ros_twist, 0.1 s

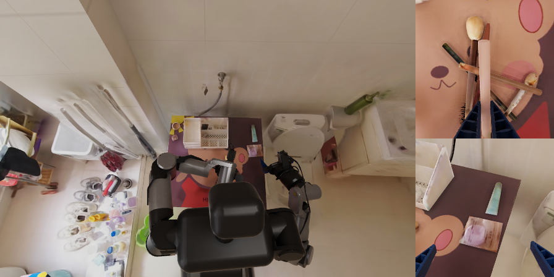R 343 -301 166, 78 25 -57, 29 -96 -2, 101. L 305 -69 86, 31 -10 -95, -31 -95 0, 9. Camera 36 49 1273, 37 -2 -93, -7 -100 -1

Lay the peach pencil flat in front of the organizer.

right_twist: {linear: {x: 0.000, y: 0.000, z: 0.000}, angular: {x: 0.00, y: 0.00, z: 0.00}}
right_gripper: {position: 0.101}
left_twist: {linear: {x: -0.003, y: 0.116, z: -0.039}, angular: {x: 0.04, y: 0.21, z: 0.20}}
left_gripper: {position: 0.000}
